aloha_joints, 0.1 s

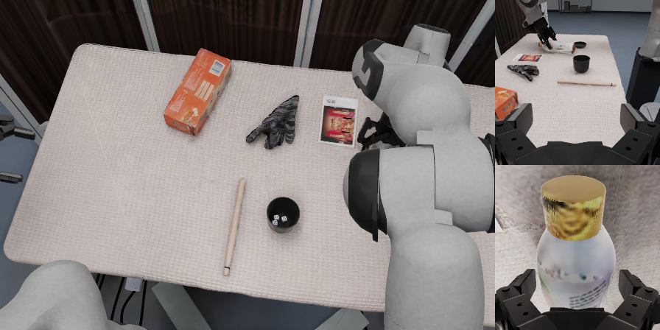R joints 19 46 -21 -90 18 102 -48, 557 -215 37, -50 4 -86, -10 -99 1, 81. L joints -55 -43 111 -118 -12 86 83, 305 500 244, 14 -93 -34, -99 -15 1, 85. Camera -3 -6 1059, 42 9 -90, 21 -98 0
[-0.963, -0.747, 1.931, -2.067, -0.217, 1.500, 1.451, 1.00, 0.333, 0.805, -0.362, -1.576, 0.315, 1.788, -0.830, 0.95]

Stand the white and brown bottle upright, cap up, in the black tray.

[-0.963, -0.747, 1.931, -2.067, -0.217, 1.500, 1.451, 1.00, 0.335, 0.803, -0.361, -1.579, 0.316, 1.791, -0.830, 0.47]
